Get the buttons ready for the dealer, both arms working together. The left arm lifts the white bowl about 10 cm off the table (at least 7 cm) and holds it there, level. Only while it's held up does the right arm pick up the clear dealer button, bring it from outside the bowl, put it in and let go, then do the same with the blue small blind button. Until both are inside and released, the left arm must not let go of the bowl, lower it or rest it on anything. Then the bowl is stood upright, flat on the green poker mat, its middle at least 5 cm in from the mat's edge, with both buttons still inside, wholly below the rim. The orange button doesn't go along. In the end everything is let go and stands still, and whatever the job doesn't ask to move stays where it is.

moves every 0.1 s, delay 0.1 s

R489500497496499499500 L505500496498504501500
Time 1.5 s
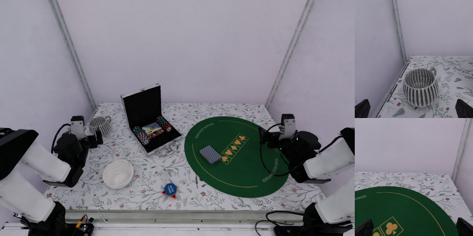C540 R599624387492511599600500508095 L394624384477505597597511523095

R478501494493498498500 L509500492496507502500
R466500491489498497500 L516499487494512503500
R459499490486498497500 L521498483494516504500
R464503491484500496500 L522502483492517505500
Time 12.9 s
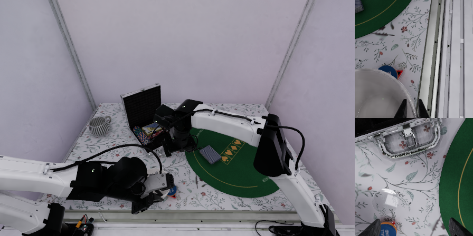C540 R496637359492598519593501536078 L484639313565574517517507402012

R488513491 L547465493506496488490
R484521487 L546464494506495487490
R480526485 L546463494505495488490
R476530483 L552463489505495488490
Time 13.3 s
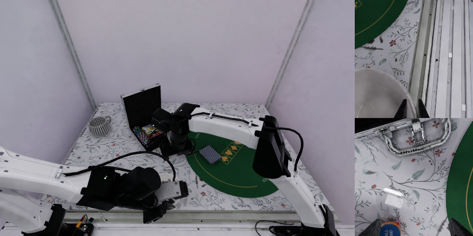C540 R492640356491598519593501537078 L495637307566573518517508402012

R480527485 L546464490505496489490
R480524486 L544466491504496490490
R481519490 L541467492504495491490
R481517491501503501500 L543467491504495491490
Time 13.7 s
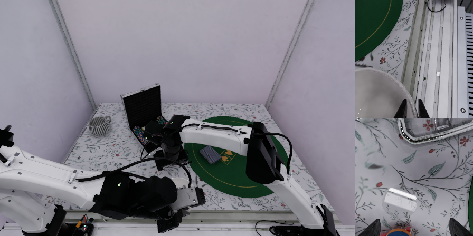C540 R488647351493598517592500538078 L505633301568572517517508402012

R483513493 L536470493504496492490
R485512496501502502500 L530471496504496492490
R489511498501502502500 L526473500504496493490
R491510501502502502500 L526473500504496493490
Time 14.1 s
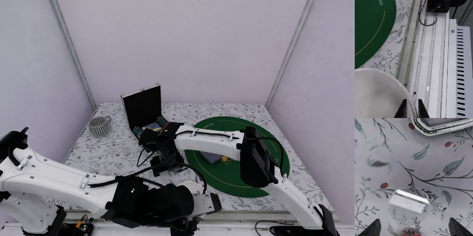C540 R484652349493598517593500538078 L514631296568571518517509402012

R493513500 L525473499504497493490
R496513499 L520474502504497493490
R498516498 L515476505504496493490
R498516498 L512477507504496493490
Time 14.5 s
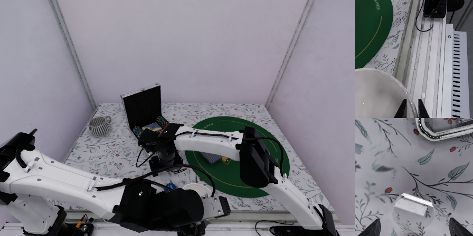C540 R483653349492598518593501537078 L518630294568571518517509402012

R498517498 L511477507504496493490
R498516498 L512477507504497492490
R498516497 L512476507504497492490
R498514498 L511478506503498492490
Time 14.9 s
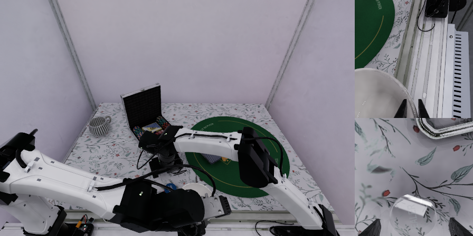C540 R483656349492598518593501537078 L518629295568570520518510402012

R498513498 L509482504502498493490
R498511498 L506488502502499495490
R499511498 L504491501501500497490
R499510497 L503493500
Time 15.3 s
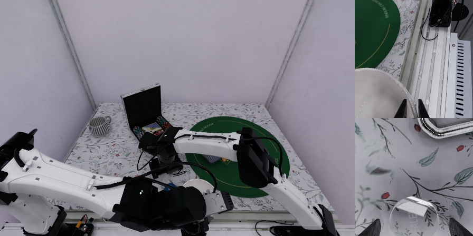C540 R483657349491598518593501537078 L520626296571567523521511403012

R500510497 L502495499
R499509497 L501497499
R499509497
R499508497
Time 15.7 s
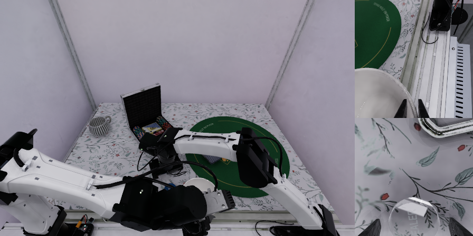C540 R483657349491598518593501537078 L521625296571566523521511403012

R499508497
R499507498
R500504499
hold
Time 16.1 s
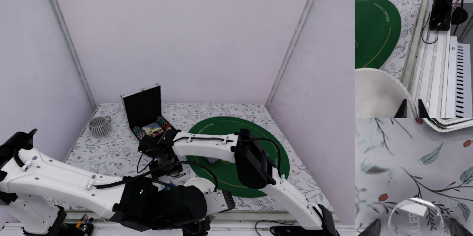C540 R483659348493598518593500537077 L521625296571566523521512403012

hold
hold
hold
hold
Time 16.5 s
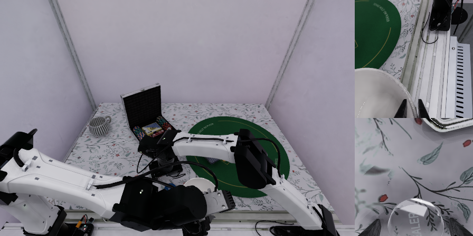C540 R483659348493598519593500536077 L521624296572566523521512403012

R500500500499500500469
R500500500499500500469
R500500500499500500479
R500500500499500500491
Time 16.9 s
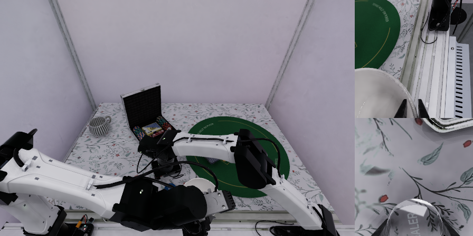C540 R483659349493598519593500536056 L521624296572566522520511403012

R500500500499500500491
R500500500499500500491
R500493500
R500487500
R500474499499499501490
R500461497498498503490
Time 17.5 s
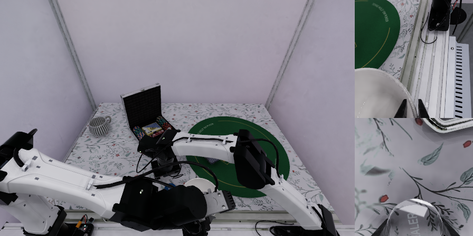C540 R482658349493598518593500536056 L521624296572566522520511403012

R502446492496497505490
R504434487494496506490
R510421479493496508490
R508427483495496508490
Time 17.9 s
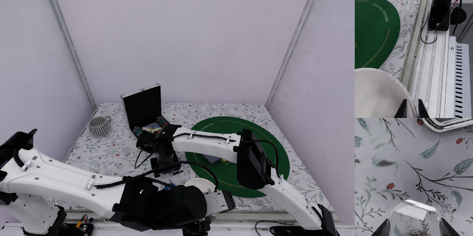C540 R483651346493599513593502537056 L521624296572566522520511403012

R514421478494497510490
R520423472493498510490
R528425464491499509490
R524440470493499507490
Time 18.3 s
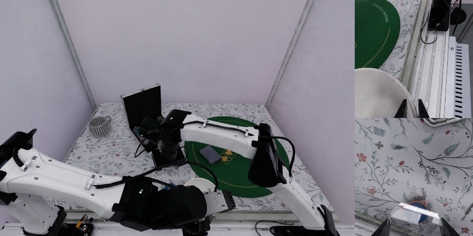C540 R487633340486599508592510538056 L521624296572566522520511403012

R528444466492501506490
R532449463490503505490
R542452454487506503490
R547446448486509504490
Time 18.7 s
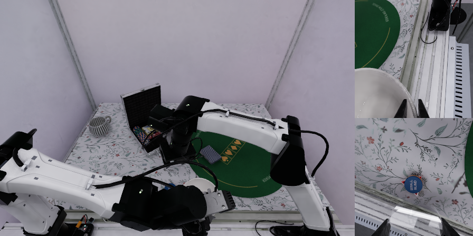C540 R495621333484599502593514534056 L521624296572566522520511403012

R534454459489507505490
R531462461489509503490
R529473463488511501490
R531481463487511499490
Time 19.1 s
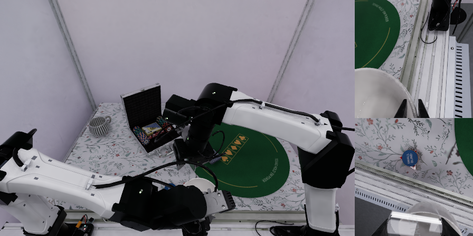C540 R504610324482598495595519524056 L521624296572566522520511403012

R532483462486514498490
R529482463486517499490
R522493468485520497490
R516504472484522496490
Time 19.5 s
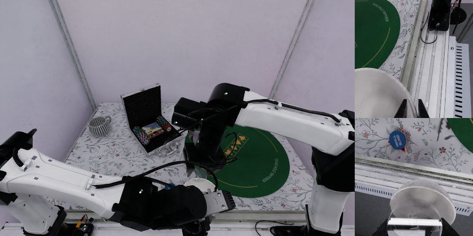C540 R512608316485598487598517508056 L521624296572566522520511403012

R506516479484522495490
R500522484486520496490
R495514489490515499490
R493514492492512500490
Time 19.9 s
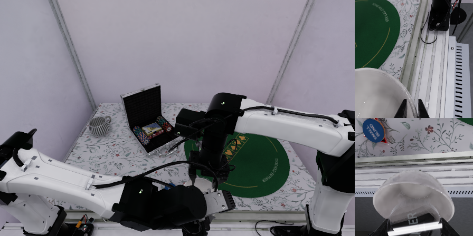C540 R514615312489597478599508489056 L521624296572566522520511403012

R493514493493510501490
R494517493493508500490
R496517493494507499490
R495513494495505500490
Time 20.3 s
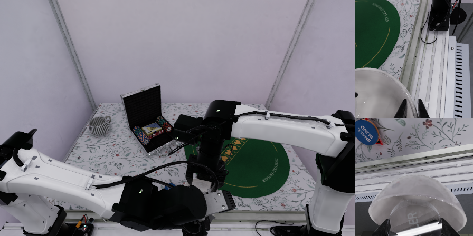C540 R513619311489596476598506480056 L521624296572566522520511403012

R497510494496504501490
R498509493496503501490
R499509493496502501490
R499508493496501501490
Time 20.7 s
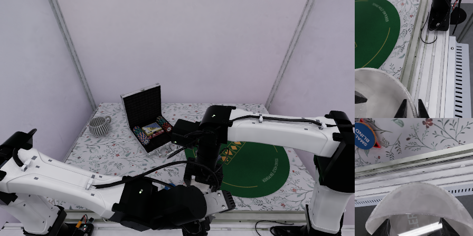C540 R512623311489596475597505476056 L521624296572566522520511403012

R499507493497501501490
R500505493497500501490
R500503493497500501490
R500501493497500501490
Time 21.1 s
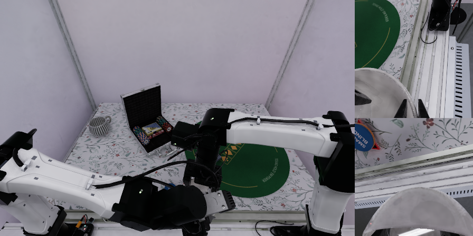C540 R511625311488596475597505475056 L521624296572566522520511403012

R501501492497500501490
R501501492497500501490
R501501492497500501490
R501499493
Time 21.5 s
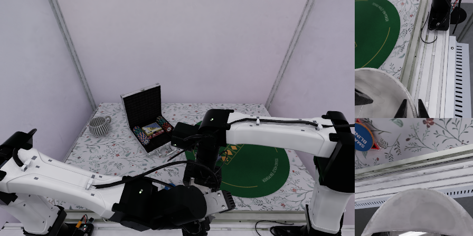C540 R512626310489596474597504475056 L520624296571566522520511403012

R500497495
R500496497
R500495498
R501495499
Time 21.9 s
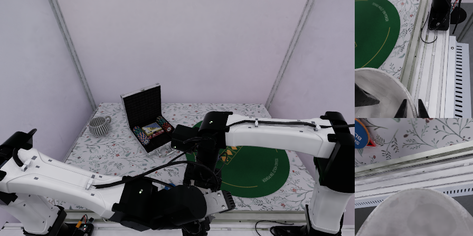C540 R511626309488595472597504475056 L520624296571566522520511403012

R501495500
R501495500
R501496500
hold
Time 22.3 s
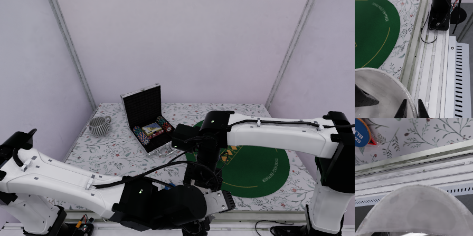C540 R511625309487595472597506475056 L520624296571566522520511403012

hold
hold
hold
R500501501500500499514
R500501501500500499509
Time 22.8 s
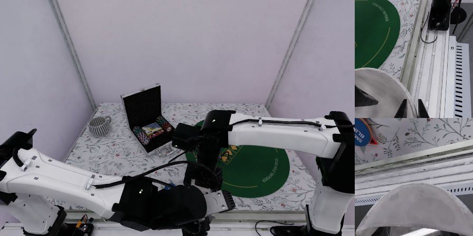C540 R511625309487595472597506475057 L520624296571566522520511403012

R500501501500500499507
hold
hold
hold
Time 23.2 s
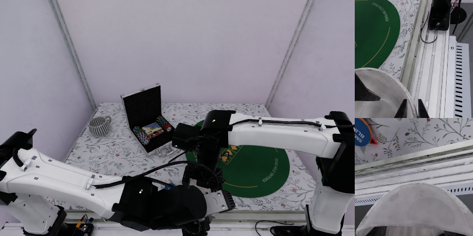C540 R511625309487595472597506475065 L520624296571566522520511403012

hold
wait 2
R500490503501498501500
R501481504502497501500
R500471508505491503500
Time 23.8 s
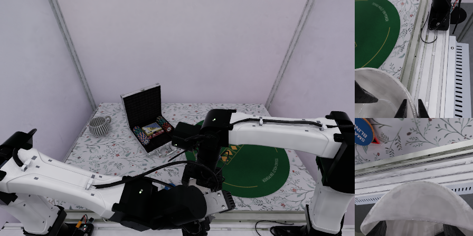C540 R511622309485595473597508475065 L520624296571566522520511403012

R500467511507486504500
R500473516510482504500
R499481520511479503500
R497493525512477502500
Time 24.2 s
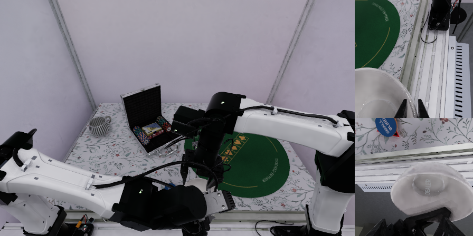C540 R508610311480595477598518489065 L520624296571566522520511403012

R495500530513476501500
R492508533513475501500
R489513534513475501500
R486522533513474500500
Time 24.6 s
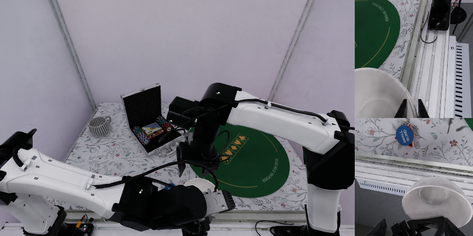C540 R505609318481597482597521509065 L520624296571566522520511403012

R483529533514474499500
R482537530513475498500
R478541529513477498500
R479537525512480500500
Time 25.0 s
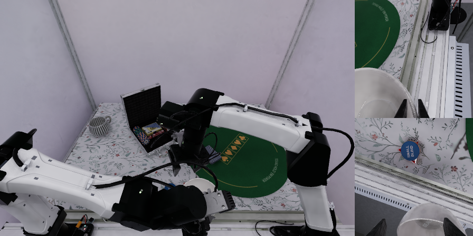C540 R500619325487598487592516535065 L520624296571566522520511403012

R478538521512483500500
R478539517511484500500
R479544514510485498500
R481550509509486496500
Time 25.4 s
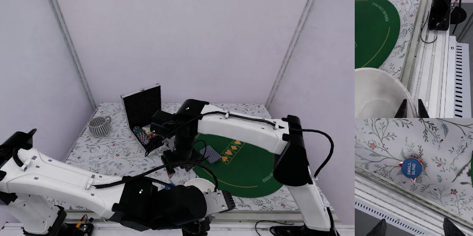C540 R495627329488599493587514547065 L520624296571566522520511403012

R485548505508487495500
R488541504507489496500
R490533505507491497500
R493527506506493498500
